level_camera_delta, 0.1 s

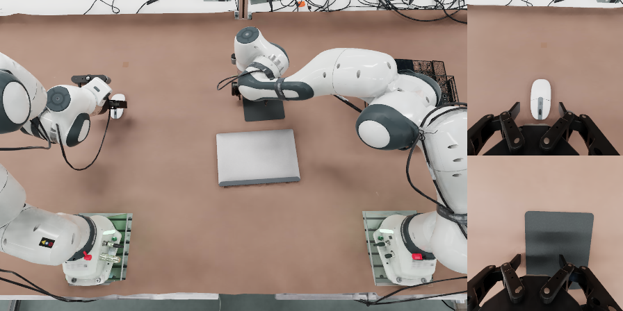R 61 1008 601, 7 100 0, 99 -7 8, 88. L -489 975 544, -1 90 44, 100 0 1, 88. Camera 1022, -1 95 32, 100 1 0

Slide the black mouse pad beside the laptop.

R500505501500500500500 L500500500
